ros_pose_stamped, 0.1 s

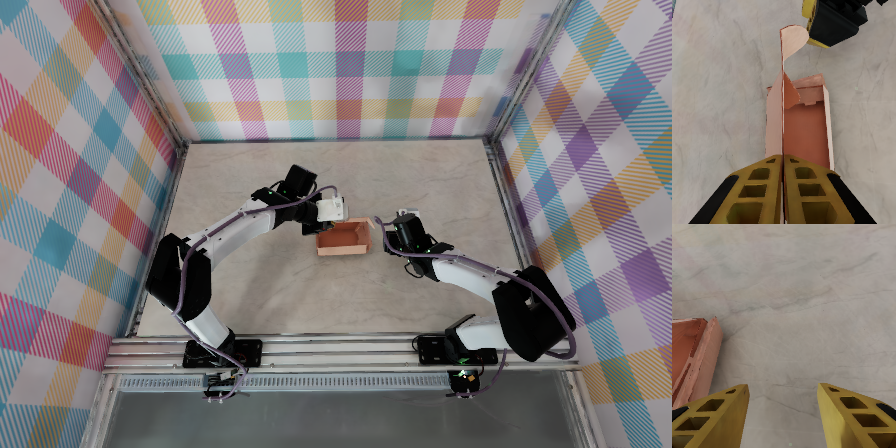R 306 -178 72, 67 10 -74, 5 -100 -9, 48. L 320 16 155, 24 -59 -77, -96 -4 -26, 1. Camera -162 0 963, 50 0 -86, -1 -100 -1
right_pose: {position: {x: 0.3064, y: -0.1776, z: 0.0723}, orientation: {x: -0.932, y: -0.009, z: -0.359, w: 0.049}}
right_gripper: {position: 0.0478}
left_pose: {position: {x: 0.3200, y: 0.0161, z: 0.1552}, orientation: {x: 0.649, y: -0.682, z: 0.313, w: 0.126}}
left_gripper: {position: 0.0008}

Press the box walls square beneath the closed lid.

right_pose: {position: {x: 0.3065, y: -0.1778, z: 0.0723}, orientation: {x: -0.932, y: -0.008, z: -0.360, w: 0.048}}
left_pose: {position: {x: 0.3199, y: 0.0157, z: 0.1554}, orientation: {x: 0.649, y: -0.682, z: 0.314, w: 0.125}}
left_gripper: {position: 0.0000}
